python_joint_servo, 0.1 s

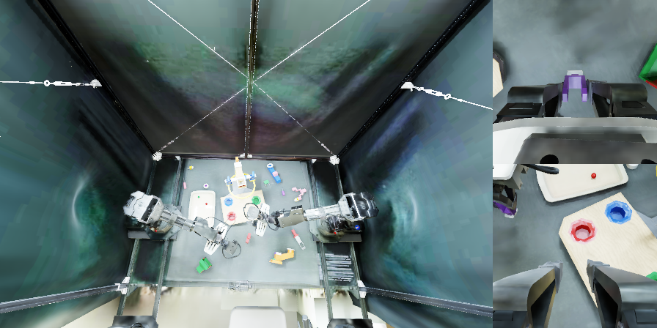R joints 7 -4 28 147 -28 -132, -5 -17 164, 17 66 -73, 97 -26 -2, 21. L joints -18 5 25 -1 60 10, -96 151 75, -1 1 -100, -88 47 1, 24. Camera -218 19 1240, 44 -2 -90, 1 -100 2
right.servo_j([0.123, -0.069, 0.494, 2.562, -0.492, -2.303])
right.gripper.move(0.021)
left.servo_j([-0.306, 0.089, 0.441, -0.012, 1.046, 0.176])
left.gripper.move(0.024)

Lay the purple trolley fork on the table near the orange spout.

right.gripper.move(0.022)
left.servo_j([-0.352, 0.163, 0.337, -0.008, 1.068, 0.097])
left.gripper.move(0.000)
